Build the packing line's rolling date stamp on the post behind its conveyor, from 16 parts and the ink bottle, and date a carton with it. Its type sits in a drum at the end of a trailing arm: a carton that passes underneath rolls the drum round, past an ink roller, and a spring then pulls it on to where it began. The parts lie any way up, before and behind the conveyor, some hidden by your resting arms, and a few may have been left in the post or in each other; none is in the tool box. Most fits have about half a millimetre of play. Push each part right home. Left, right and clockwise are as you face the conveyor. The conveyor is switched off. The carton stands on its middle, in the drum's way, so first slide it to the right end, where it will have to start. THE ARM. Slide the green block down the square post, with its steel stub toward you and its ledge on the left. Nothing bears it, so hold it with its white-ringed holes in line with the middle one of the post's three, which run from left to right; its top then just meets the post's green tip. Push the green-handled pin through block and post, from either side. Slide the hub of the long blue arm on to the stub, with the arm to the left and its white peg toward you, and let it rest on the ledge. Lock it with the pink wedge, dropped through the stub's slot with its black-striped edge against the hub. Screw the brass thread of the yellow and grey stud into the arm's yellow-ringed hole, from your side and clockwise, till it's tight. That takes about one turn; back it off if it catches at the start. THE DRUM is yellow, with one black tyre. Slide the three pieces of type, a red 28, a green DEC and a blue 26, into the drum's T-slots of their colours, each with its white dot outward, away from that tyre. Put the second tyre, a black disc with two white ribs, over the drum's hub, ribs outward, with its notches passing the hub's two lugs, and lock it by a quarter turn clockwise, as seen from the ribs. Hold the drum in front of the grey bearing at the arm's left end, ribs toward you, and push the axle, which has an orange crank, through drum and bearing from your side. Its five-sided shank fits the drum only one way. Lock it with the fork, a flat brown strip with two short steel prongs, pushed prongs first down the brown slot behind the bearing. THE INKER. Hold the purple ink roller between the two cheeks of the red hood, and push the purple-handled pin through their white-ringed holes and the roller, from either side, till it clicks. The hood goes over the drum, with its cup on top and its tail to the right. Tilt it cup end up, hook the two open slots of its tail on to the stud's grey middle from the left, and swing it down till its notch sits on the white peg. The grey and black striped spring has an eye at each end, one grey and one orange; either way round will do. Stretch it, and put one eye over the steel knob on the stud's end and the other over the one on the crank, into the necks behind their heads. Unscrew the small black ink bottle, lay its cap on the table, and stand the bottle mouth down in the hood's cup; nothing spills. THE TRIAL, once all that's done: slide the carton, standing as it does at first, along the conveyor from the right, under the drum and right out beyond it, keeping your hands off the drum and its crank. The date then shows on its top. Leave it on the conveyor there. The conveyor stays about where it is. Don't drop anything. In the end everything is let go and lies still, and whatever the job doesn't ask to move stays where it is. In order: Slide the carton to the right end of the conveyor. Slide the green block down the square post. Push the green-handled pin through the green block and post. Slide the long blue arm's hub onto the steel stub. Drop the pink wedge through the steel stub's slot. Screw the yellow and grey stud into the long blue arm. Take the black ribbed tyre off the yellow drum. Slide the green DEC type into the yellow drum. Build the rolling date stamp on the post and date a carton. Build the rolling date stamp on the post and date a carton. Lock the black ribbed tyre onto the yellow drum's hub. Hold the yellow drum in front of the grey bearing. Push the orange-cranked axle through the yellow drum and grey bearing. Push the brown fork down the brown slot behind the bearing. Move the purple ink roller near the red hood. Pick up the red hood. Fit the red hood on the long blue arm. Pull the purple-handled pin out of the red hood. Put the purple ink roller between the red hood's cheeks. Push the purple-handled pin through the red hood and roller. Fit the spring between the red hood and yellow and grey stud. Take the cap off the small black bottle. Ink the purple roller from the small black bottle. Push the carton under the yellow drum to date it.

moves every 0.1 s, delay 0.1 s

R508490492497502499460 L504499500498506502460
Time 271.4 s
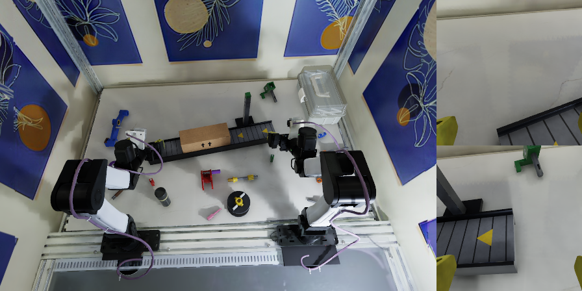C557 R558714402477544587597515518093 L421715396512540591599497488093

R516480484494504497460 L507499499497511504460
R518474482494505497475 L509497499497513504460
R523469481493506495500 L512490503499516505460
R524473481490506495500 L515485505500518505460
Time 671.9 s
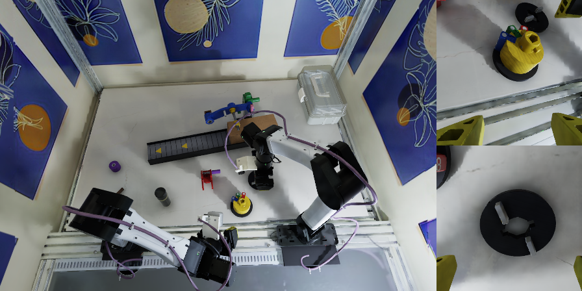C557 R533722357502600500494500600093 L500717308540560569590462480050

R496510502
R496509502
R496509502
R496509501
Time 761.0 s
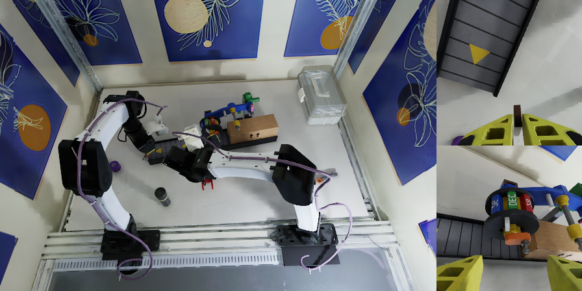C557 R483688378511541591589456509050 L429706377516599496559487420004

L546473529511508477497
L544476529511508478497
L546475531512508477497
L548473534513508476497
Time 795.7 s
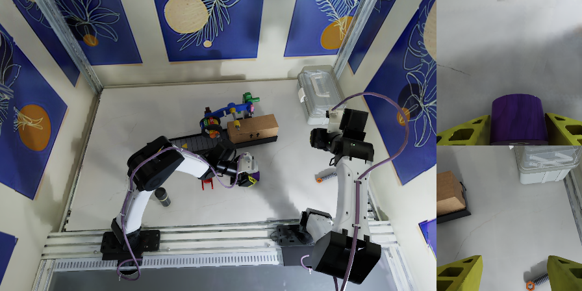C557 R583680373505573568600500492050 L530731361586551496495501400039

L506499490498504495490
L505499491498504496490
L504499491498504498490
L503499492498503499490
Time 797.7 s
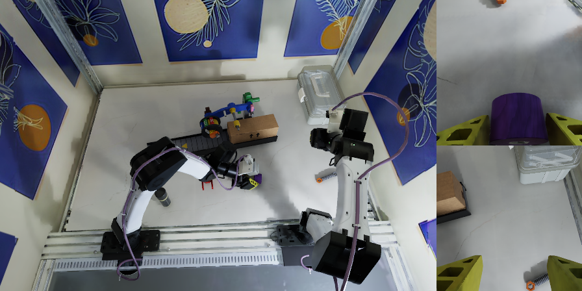C557 R583680373505573568600500492050 L532731358587548491491498400046

L501497502501500499490
L502496502501500498490
L502496502502500498494
L502496501
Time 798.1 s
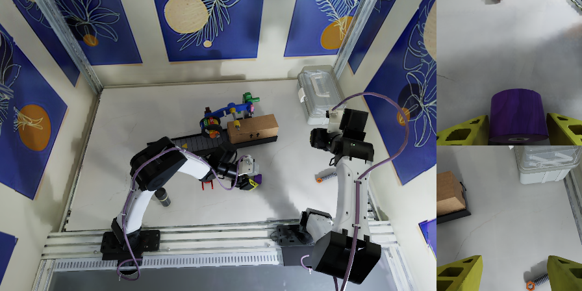C557 R583680373505573568600500492050 L532732357587549491491497400042

L502496501
L502496501
L502496502
L502496502
L502497502501500499518
L501497501501500499518
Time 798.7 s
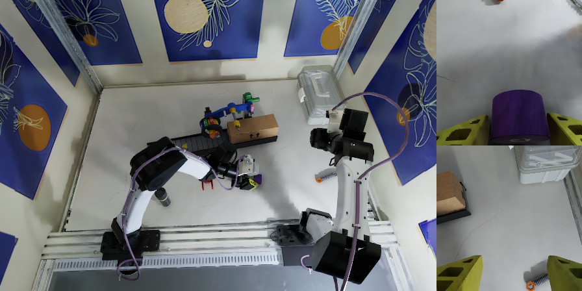C557 R583680373505573568600500492050 L532731358587549491491498400046

L501498501501500499510
L501498501
hold
hold
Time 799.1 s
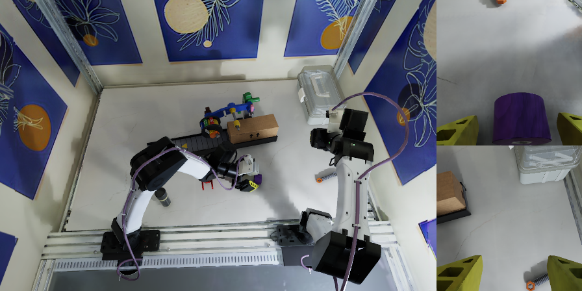C557 R583680373505573568600500492050 L532731358587548491491499400059

L500489500
L500479500
L491467502500496501500
L483455504499493502500
L481452505500492501500
R488503498497498502524 L471460507499487503500
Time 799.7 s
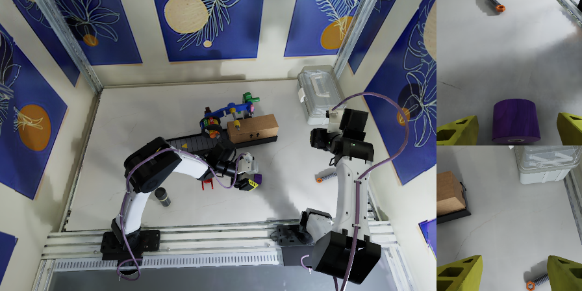C557 R583680373505573568600500492050 L531723357588547492492499400059

R476506496495496505524 L462474508497483506500
R466509494493495507514 L454483507495481509500
R460512490489496509500 L453481509495479508500
R458514487487497509500 L453477511497479507500
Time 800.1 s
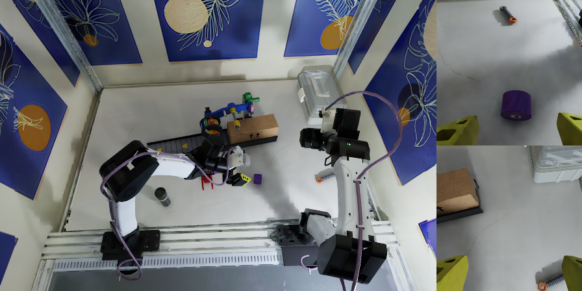C557 R576680374498574567600504498074 L521714358588548502503499400059

R458515486486498509500 L452479509497479507500
R459512486486499508500 L452482509496478507500
R460510486486499507500 L451486508495478507500
R461508487486500506500 L450488507495478507500
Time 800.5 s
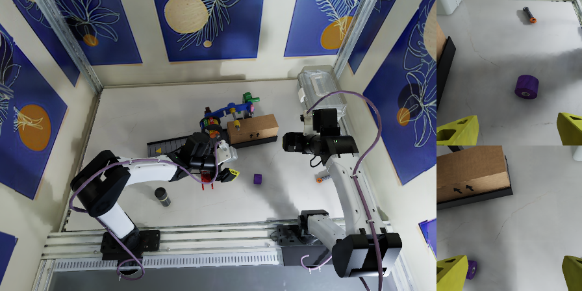C557 R561686371487581556599513504074 L509705360585550517520498402059

R461505487486500505500 L449490507495478508500
R461503487487501504500 L448491506495478508500
R462503487487501503500 L449492505495478508500
R463504487487501501500 L447494504494478507500
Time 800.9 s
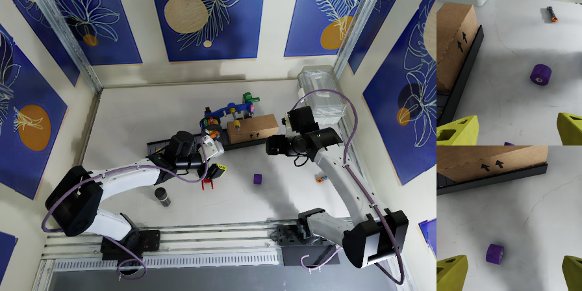C557 R546690368480587544598519508074 L496699362580552531537497407059

R463504487487501500500 L447496504494478507500
R463504487487501499500 L446497503494478507500
R464505487487501498500 L446498502493479508500
R464505487487501497500 L446498501493479508500
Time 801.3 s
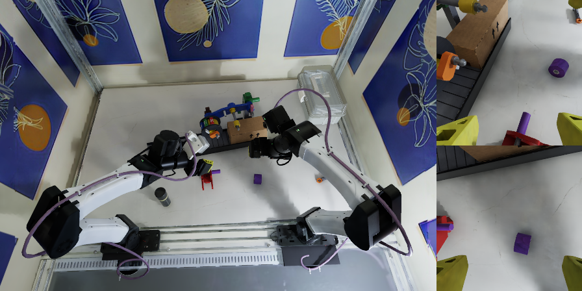C557 R532693365477592532597521509074 L483694364572554543553496416059

R465505487487500496500 L446499501493479507500
R464505486488500495500 L447498500494479507500
R464505486488500494500 L447496500494479507500
R465505485489500493500 L448495499494479506500
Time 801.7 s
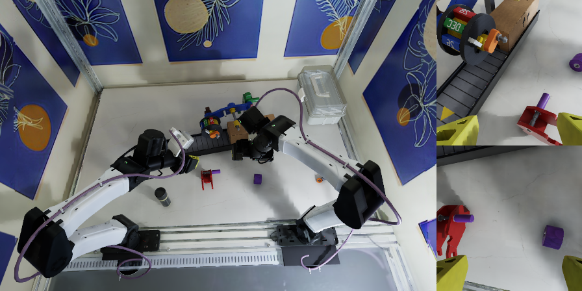C557 R518696362478595521597521510074 L470691366562558553568495426059

R466506485489500491500 L447493500494479506500
R467507484489500490500 L448488500495479505500
R468508484489500489500 L449485501497479505500
R469509483490499488500 L450484500497480505500
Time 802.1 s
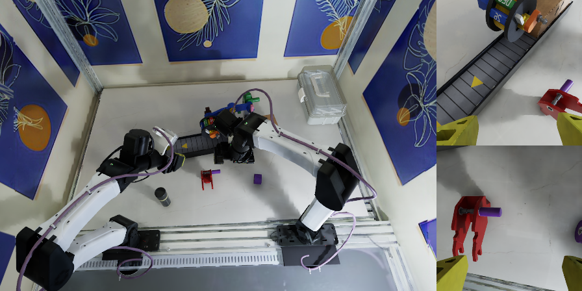C557 R502699359481597512598518511074 L456690367549563560580494440059

R471509482491499487500 L450485499497480505500
R472509482491499487500 L450486498496480504500
R476509483492499486500 L449486497496480504500
R479509484493499485500 L448486496497479504500
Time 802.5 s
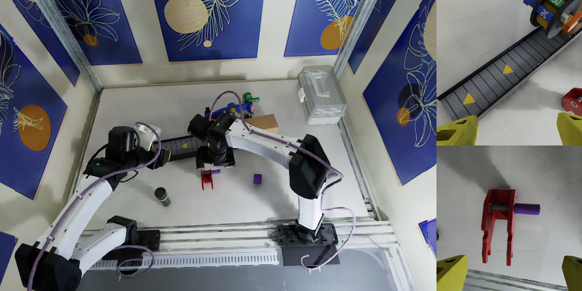C557 R488702357486599505598513513074 L442687368536566566590494456059

R485508484493499485500 L453487494497481504500
R498505486495500487500 L453487493497482505500
R510502488496500489500 L452487493497481505500
R518500491496501490500 L455487493497482505500
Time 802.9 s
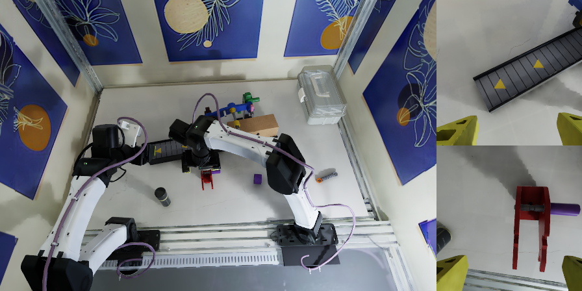C557 R478705354491600502599508514074 L428684369522568570597494475059

R516499493497500491500 L455489493496483505500
R515499493497500492500 L456491493496484505500
R513498494498500492500 L459493493496485505500
R512499494498500493500 L470496492496489505500
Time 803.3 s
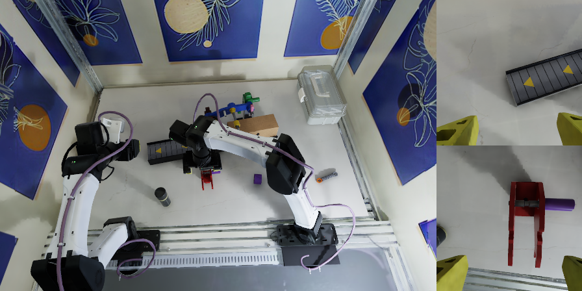C557 R480704354494600501599506514074 L414681370508570571600495493059

R510501495498500494500 L476496492496491504500
R508503495498500495500 L478496493496492504500
R505503496498500496500 L478495494497492504500
R502501497 L481495493497493505500
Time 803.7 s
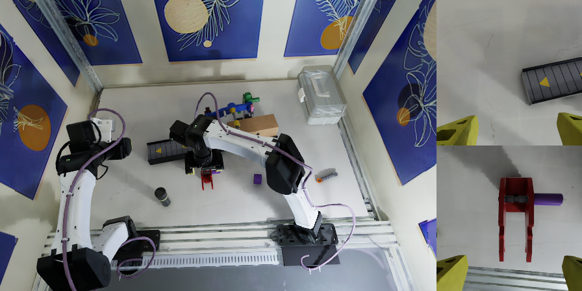C557 R482704353499600500599501513074 L408681370502571570600495502059

L483495493497494505500
L484495493497494505500
L483495493497494504500
L484496493497494504500
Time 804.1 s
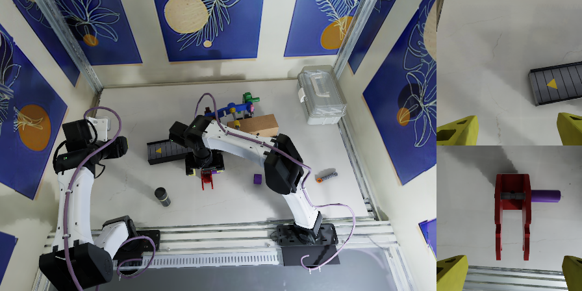C557 R483705352501600499599500514074 L404681370499572569600496506059

L485495493498495504500
L490495493498496504500
L492495492498497504500
L494495493498498504500
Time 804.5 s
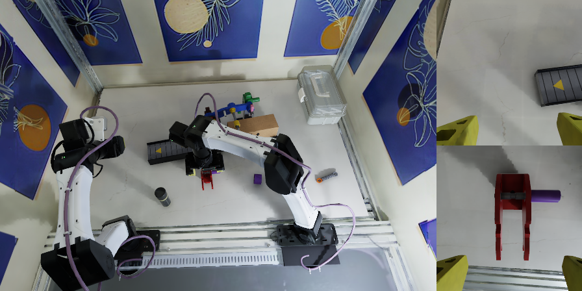C557 R483705352501600499599500514074 L401681370496572569599496510059

L494495493498498504500
L494495493498498504500
L494495493498497504500
L494496494498498504500
L496498494499498503500
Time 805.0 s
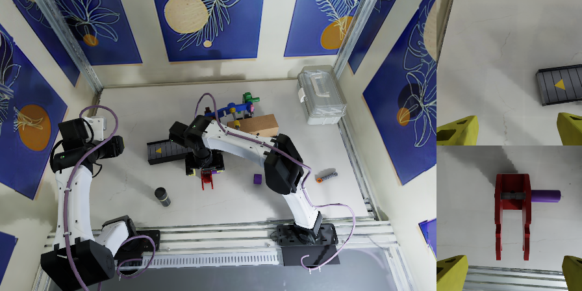C557 R483705352501600499599500514074 L401680369495573568599497511059

L498499496
L499499497
L500498498
L501498499
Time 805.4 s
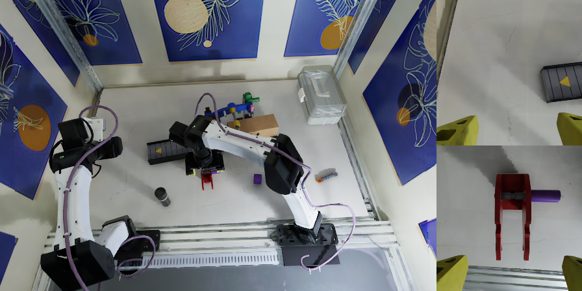C557 R483705352501600499599500514074 L400680368492574567599500512059

hold
hold
hold
hold
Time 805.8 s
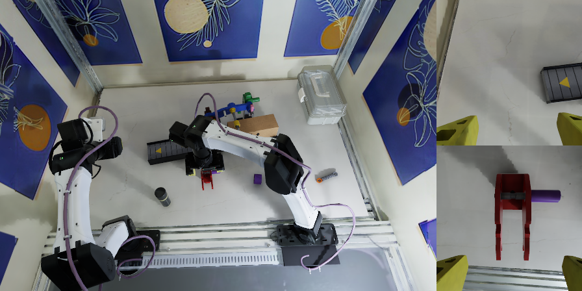C557 R483705352501600499599500514074 L400680368492573568599500512059

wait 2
R499511501
R499523501
R499534500
R501538499
R498531501
R497526502
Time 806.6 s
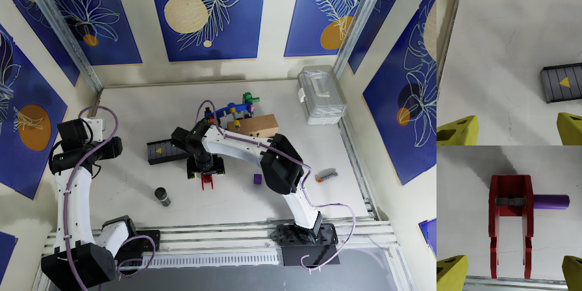C557 R483712352501600499599499514074 L400680368492573568599500512059

R497525502
R500525500
R501524499
R502520499
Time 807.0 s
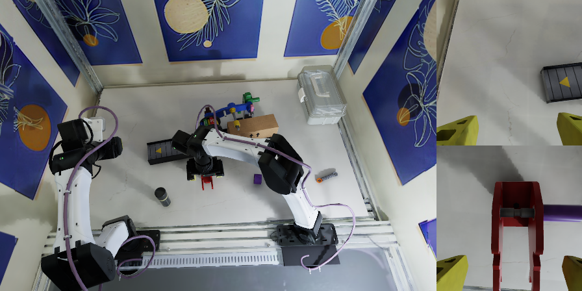C557 R482716353499600500599501514074 L400680368492573567599500512059

R502520499
R503521498
R504524498
R505525497498501497500
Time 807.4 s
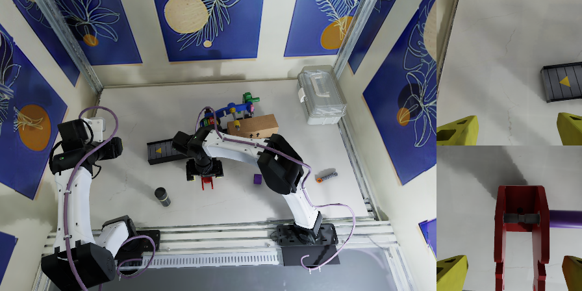C557 R481718353497600501599502514074 L400680368492573567599500512059

R505523497498500497500
R505520498498500497500
R504517498
R505516497
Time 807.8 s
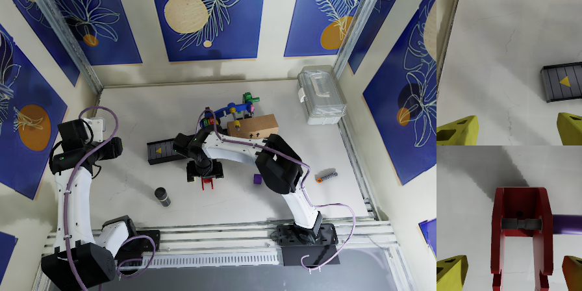C557 R481720353498600501599502513074 L400680368492573567599500512059

R505515497498500497500
R505515497
R505513497
R503509498
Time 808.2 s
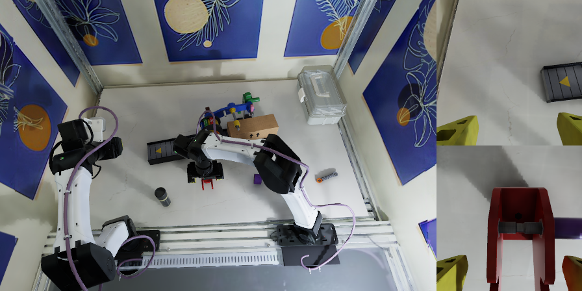C557 R482723353499600500599501513074 L400680368492573567599500512059

R501503499
hold
hold
hold
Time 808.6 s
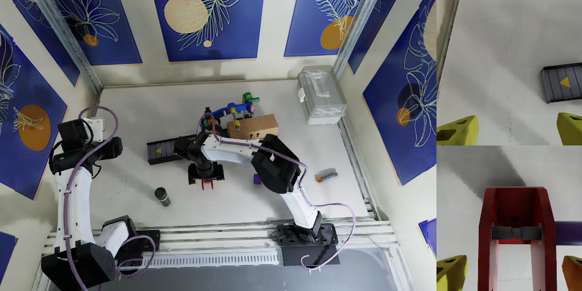C557 R482724352500600499599500513074 L400680368492573568599500512059

hold
R500499500500500501460
R500499500500500501460
R501499500500500500472
R500499500500500500488
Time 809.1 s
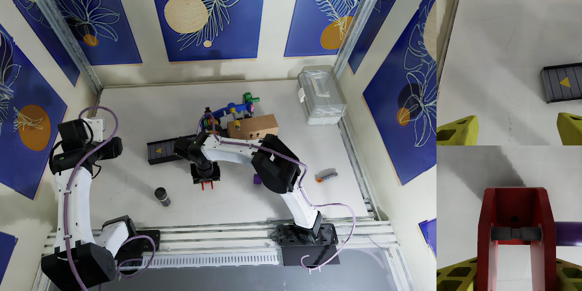C557 R482725352500600499599500513040 L400680368492573568599500512059

R500499500500500500489
R500499500500500501489
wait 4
R501488500 L513501500495502494515
R501477500 L526503499490504488515
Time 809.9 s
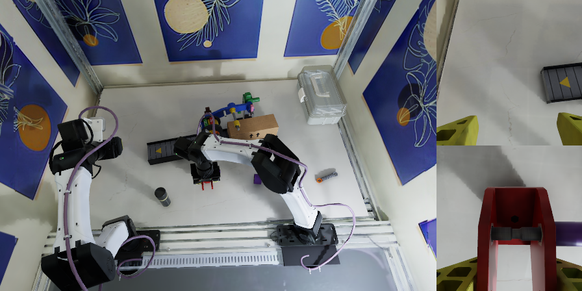C557 R482725352500600499599500513040 L400680368492573568599500512063

R503470501505496498490 L536504498485505483508
R504463501510492496490 L542503496482506479500
R505462504517487495490 L545504492481505477500
R506461505521484494490 L547505489480505475500
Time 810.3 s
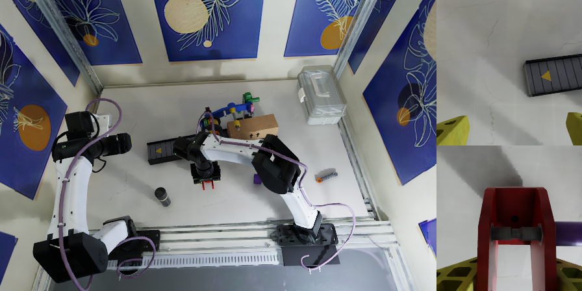C557 R483723352503600501599497515040 L408681370503580560599490508074

R507462507523482494490 L549506487479506475500
R511467509524482492490 L549505486478506474500
R514471511524482491490 L550503486478506474500
R512472512524482491490 L550502485477506474500
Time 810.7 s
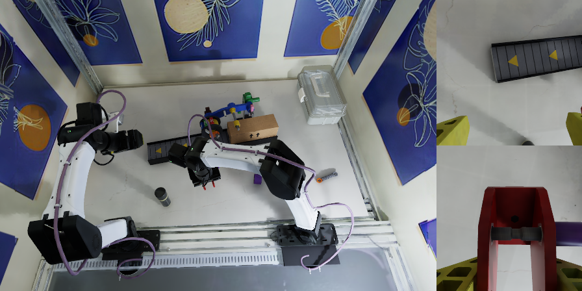C557 R484716351507598520595488530040 L420684370523586546596471506074

R508470514525482493490 L550500484477506475500
R504467516526482494490 L550499484477506475500
R502466516527482495490 L550498483477506474500
R501466516527482495490 L550497483476505474500
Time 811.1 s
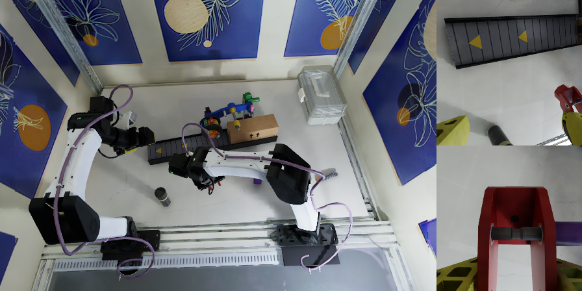C557 R488714352511592538587473542040 L432686370542586529589454507074

R501466516528482495490 L549496484476505474500
R500465516528482496490 L549494485476505474500
R499464516528482496490 L549492484475505474500
R497462516528482497490 L548491484475505474500
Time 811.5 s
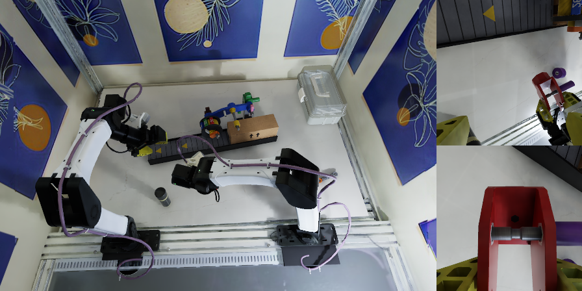C557 R490710352509582556575458550040 L444688369560579513578439512074

R496461515528482497490 L548489484475505474500
R496460514529483497490 L547489485474505474500
R496459513529484497490 L546488486474505474500
R496460513528486497490 L542487487475504475500
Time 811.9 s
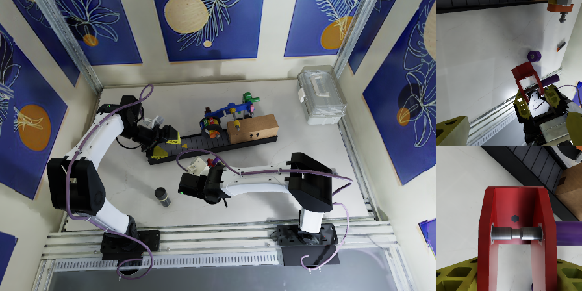C557 R492707354502570571562443554040 L457689368574567497566427519074

R494462512523489499490 L533485488479503479500
R494463511521491501490 L528484490481502481500
R493464510519493502490 L525484492483502483500
R495466508518494502490 L524486493484502485500
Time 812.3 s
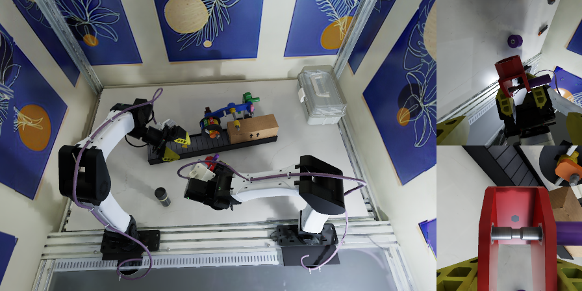C557 R493704355495559581551432553040 L466690366583553485555421527074

R494467508517495503490 L521487494485501486500
R495469507515496503490 L519486495486501487500
R495470506513497504490 L515487497488501489500
R495467506515496504490 L512488498489500491500
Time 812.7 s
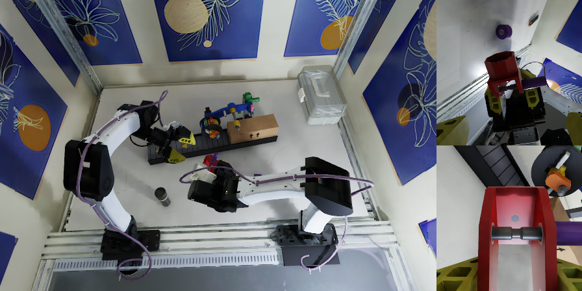C557 R493702356491552585545426550040 L470689365587545480549419532074

R496466505518494503490 L509488498491500493500
R498465505519492502490 L507488498492500493500
R495465506517495504490 L507488498493500494500
R492465506513498506490 L507489498493500494500
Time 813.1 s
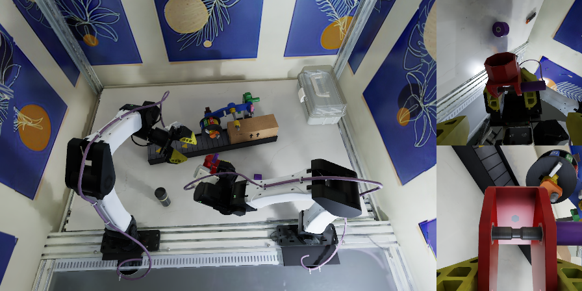C557 R495701356485545588538420547040 L471689365588543479548419534074

R491467506510501508490 L505490497493500495500
R494471504508502508490 L503493495493500496500
R496473504507502507490 L501496495494500498500
R496474503507503507490 L500498496495500499500
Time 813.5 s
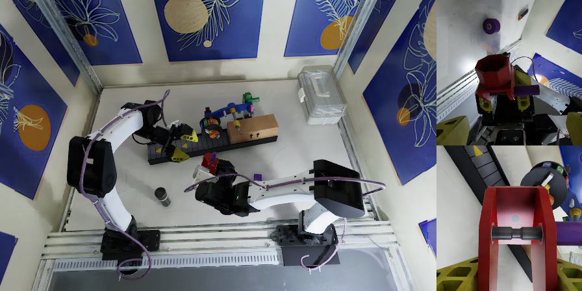C557 R493699357482541590536418544040 L473687365590538477544418536074

R497477503506502507490 L500499497
R497483502504502506490
R497488502502501504490
R497494501
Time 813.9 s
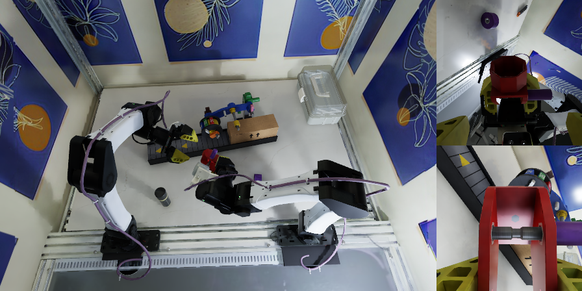C557 R493694357482535592541418539040 L473686364590536476543419540074

R497497500
R497498500
R498500500
hold
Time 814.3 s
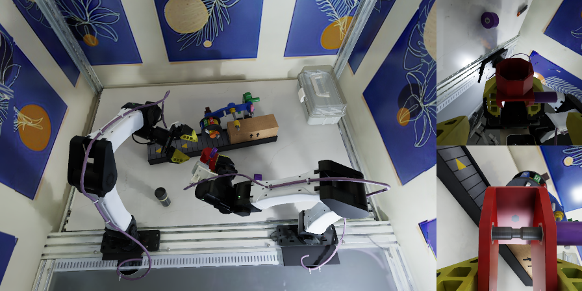C557 R493692358482534592542418539040 L473686364590536476543419540074

hold
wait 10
L509504498
L517507497501500501500
L519508496
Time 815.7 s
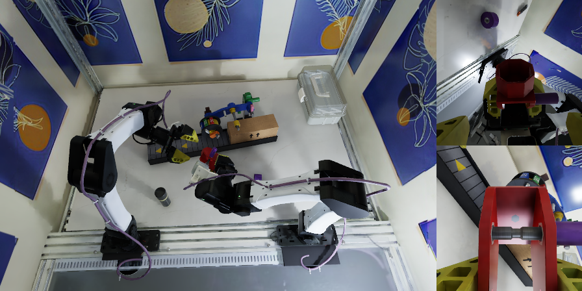C557 R493692358482534592543418539040 L475687364590536475543419539074

L517506497
L514502501503497500500
L512499502504497500500
L511499502504497500500
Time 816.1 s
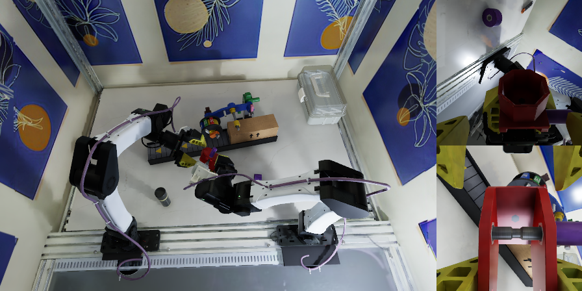C557 R492692358482534592543418539040 L480690362589536473545420540074

L506498502503497500500
L505499502503497500500
L505499501503498500500
L507499500503498500500
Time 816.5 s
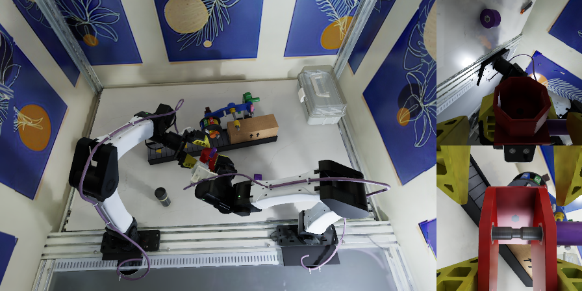C557 R492692358482534592543418539040 L483691362589536473544420541074

L507499499504498500500
L505498500504498500500
L502497502504498500500
L501496503504498500500
